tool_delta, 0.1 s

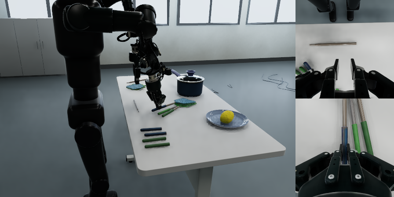R 58 481 1185, 22 96 17, 60 0 -80, 11. L -60 377 1300, 1 100 1, -16 0 99, 27. Camera 509, 0 35 94, 100 0 0

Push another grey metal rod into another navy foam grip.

R500499507500500500489 L502496505499498519501
